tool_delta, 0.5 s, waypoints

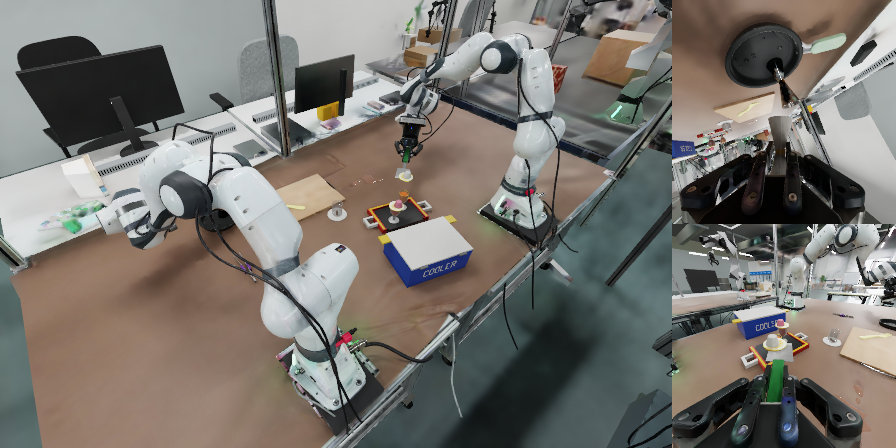R 322 824 1270, -22 40 -89, -97 0 25, 20. L -487 768 960, 60 26 76, -67 -36 65, 20. Camera 964, 0 70 72, 100 0 0

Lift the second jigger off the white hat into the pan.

R510495501500503498480 L590479505499516459480
